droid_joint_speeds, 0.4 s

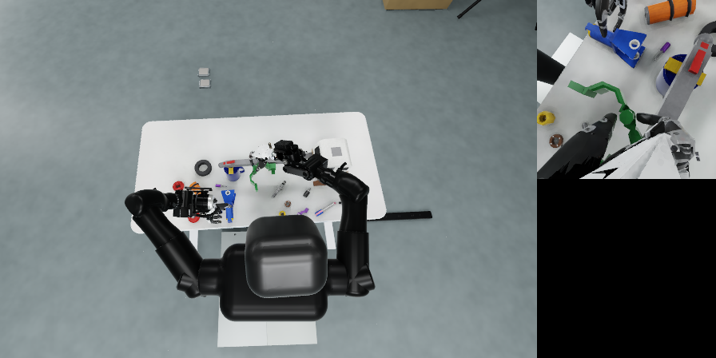R joints 98 -5 -13 59 -48 24 -5, 438 72 169, -35 37 -86, 82 57 -9, 23, tips -17 121 198, -18 162 214, -29 117 165, -49 121 160, -70 124 156. L joints -101 39 48 -111 -57 33 17, 291 198 48, 33 -66 -68, -7 70 -71, 42, tips 19 100 206, 21 171 209, 30 114 157, 51 119 153, 72 125 149. Camera 2 26 1207, 35 -1 -94, 0 -100 1

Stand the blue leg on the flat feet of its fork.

[0.00, 0.00, 0.00, 0.00, 0.00, 0.00, 0.00, 0.71, 0.000, 0.000, 0.000, 0.000, 0.000, 0.000, 0.000, 0.000, 0.000, 0.000, 0.000, 0.000, 0.000, 0.000, 0.000, 0.03, -0.15, 0.06, 0.08, -0.10, -0.06, -0.11, 0.53, 0.000, 0.000, 0.000, 0.000, 0.000, 0.000, 0.000, 0.000, 0.000, 0.000, 0.000, 0.000, 0.000, 0.000, 0.000]
